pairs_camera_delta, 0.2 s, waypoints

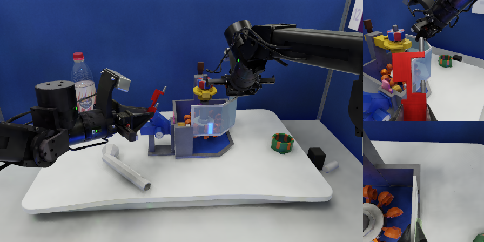R 146 -74 782, -4 30 95, 100 -3 5, 3. L -76 -16 613, 79 -21 57, 61 38 -70, 22. Camera 465, 0 -88 -48

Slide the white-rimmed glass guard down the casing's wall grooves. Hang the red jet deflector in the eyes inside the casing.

R: position x=+1 y=+7 z=+4 rotation rx=+0.1 ry=+0.0 rz=+0.0 grip=-3 | L: position x=+0 y=+0 z=+0 grip=-22
